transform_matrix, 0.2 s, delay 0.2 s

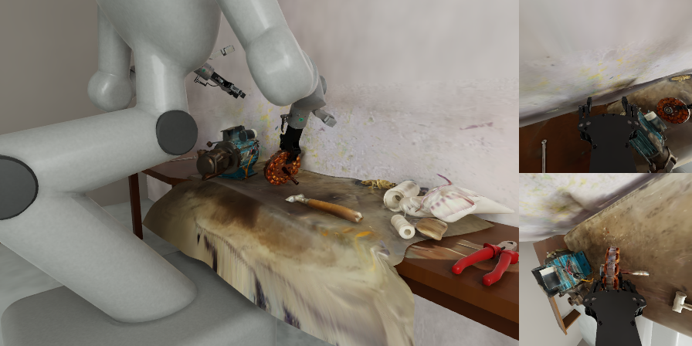R 400 -19 102, 22 53 -82, -11 -82 -56, 29. L 472 340 297, 80 -21 -56, -25 -97 0, 69. Camera -341 -796 283, 62 76 -21, 78 -63 0
right matrix: 0.969 -0.114 0.220 0.400 -0.217 -0.821 0.529 -0.019 0.121 -0.560 -0.820 0.102; gripper: 0.029
left matrix: 0.539 -0.253 0.803 0.472 -0.141 -0.967 -0.211 0.340 0.830 0.001 -0.558 0.297; gripper: 0.069

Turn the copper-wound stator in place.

right matrix: 0.861 -0.350 0.368 0.397 -0.497 -0.727 0.473 -0.008 0.102 -0.591 -0.800 0.122; gripper: 0.000
